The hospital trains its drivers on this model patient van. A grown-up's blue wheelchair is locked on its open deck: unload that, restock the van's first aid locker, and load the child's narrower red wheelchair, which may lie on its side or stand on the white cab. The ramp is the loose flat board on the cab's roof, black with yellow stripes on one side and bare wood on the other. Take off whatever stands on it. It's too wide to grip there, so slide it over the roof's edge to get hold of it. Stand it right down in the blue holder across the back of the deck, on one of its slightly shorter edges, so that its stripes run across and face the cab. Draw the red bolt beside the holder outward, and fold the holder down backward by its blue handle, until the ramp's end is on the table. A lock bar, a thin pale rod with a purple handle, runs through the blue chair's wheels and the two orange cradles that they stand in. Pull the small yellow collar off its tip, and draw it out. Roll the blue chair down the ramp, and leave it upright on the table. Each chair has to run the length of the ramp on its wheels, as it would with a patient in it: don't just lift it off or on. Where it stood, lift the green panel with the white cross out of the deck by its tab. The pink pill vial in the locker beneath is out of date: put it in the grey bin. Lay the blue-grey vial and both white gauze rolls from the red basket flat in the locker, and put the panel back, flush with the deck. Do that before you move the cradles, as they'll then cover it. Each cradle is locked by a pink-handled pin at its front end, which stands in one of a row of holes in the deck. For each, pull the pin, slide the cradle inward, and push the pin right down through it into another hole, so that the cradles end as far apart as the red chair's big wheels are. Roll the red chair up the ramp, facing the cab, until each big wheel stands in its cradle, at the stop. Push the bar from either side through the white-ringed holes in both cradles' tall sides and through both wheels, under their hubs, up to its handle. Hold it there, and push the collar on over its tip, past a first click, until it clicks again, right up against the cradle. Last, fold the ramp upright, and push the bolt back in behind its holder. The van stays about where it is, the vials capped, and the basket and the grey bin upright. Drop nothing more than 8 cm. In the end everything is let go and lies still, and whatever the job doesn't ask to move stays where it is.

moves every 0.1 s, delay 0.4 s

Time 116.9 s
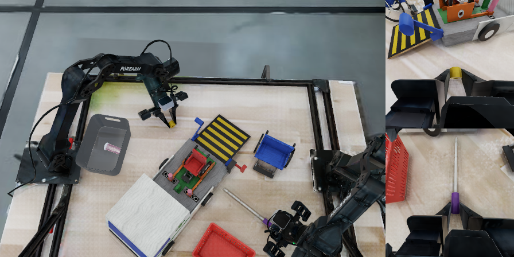C566 R557747284459586530561501579016 L478746368535571439414498449021

R475496515498498497490
R484503513495500498490
R494504507496501499490
R498502503
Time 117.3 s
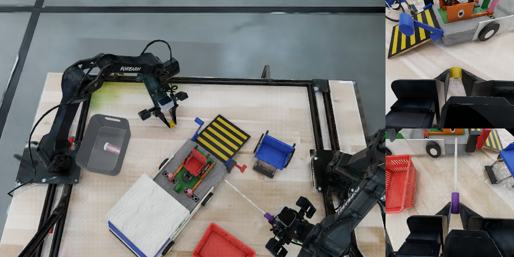C566 R552737288455582537562499579016 L478746368535571439414498449021

hold
hold
hold
hold
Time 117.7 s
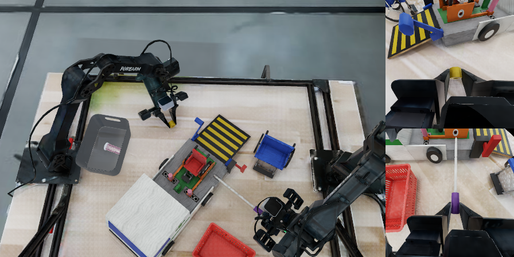C566 R548738291457584533561501579016 L478747368535571439414498449021

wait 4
R496499503500499499490
R491499506
R488499508
R488499507499499500490
R490499508
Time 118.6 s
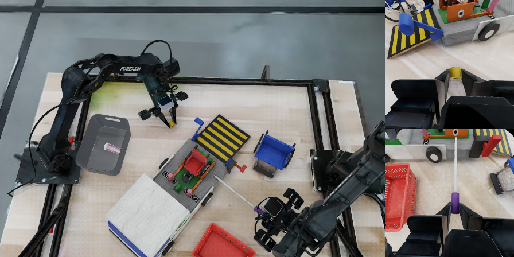C566 R548738292457584533562501579016 L478747368535571439414498449021

R491500508
R489500509
R487500510
R483499513
